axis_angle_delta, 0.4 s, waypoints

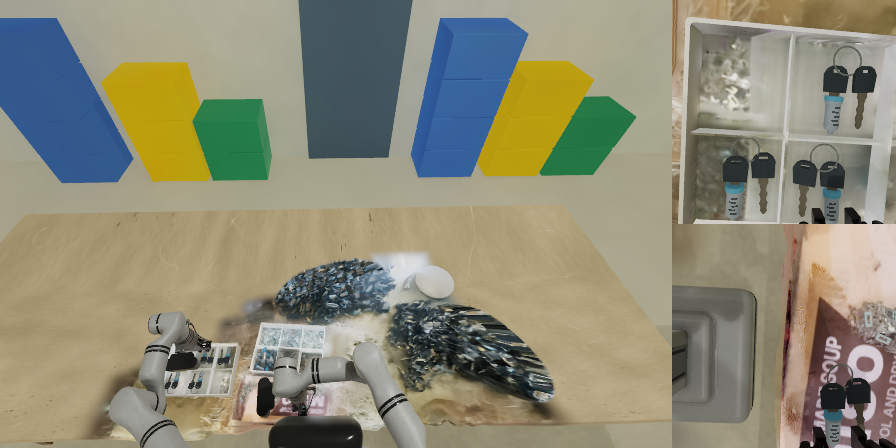R 237 55 46, 1 -8 -100, 100 9 1, 25. L 431 428 43, 17 -1 -99, -4 100 -1, 21. Camera -42 -28 1208, 68 -3 -73, -3 -100 1

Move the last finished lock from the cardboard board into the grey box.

right position: 0.2 -1.3 5.1; rotation: -0.14 0.93 0.33 0.3; gripper: 6.3
left position: -1.4 -2.6 4.7; rotation: 0.10 0.10 -0.99 9.8; gripper: 2.5
